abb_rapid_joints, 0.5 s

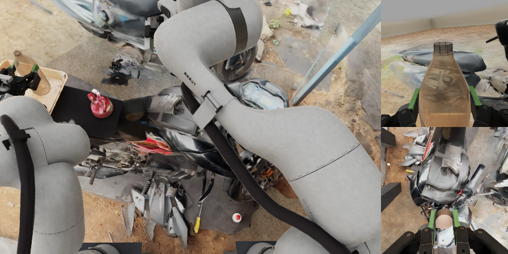R joints 58 1 -29 -83 2 91 -63, 508 -14 1330, 10 7 -99, 99 5 10, 29. L joints -8 43 48 -111 -145 102 141, 717 613 1051, 99 -15 -2, -15 -98 -8, 73. Camera 72 1 1928, 40 -3 -92, -1 -100 2
T_ROB_R: MoveAbsJ [57.6,1.3,-29.1,-83.1,1.9,91.1,-62.7], vmax, fine, tool0;
T_ROB_R: g_MoveTo 28.6;
T_ROB_L: MoveAbsJ [-7.7,43.4,48.2,-111.3,-144.8,102.0,141.3], vmax, fine, tool0;
T_ROB_L: g_MoveTo 72.6;

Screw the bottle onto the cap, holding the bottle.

T_ROB_R: g_MoveTo 0.1;
T_ROB_L: MoveAbsJ [-11.4,33.7,52.5,-114.5,-138.6,106.1,138.9], vmax, fine, tool0;
T_ROB_L: g_MoveTo 33.3;
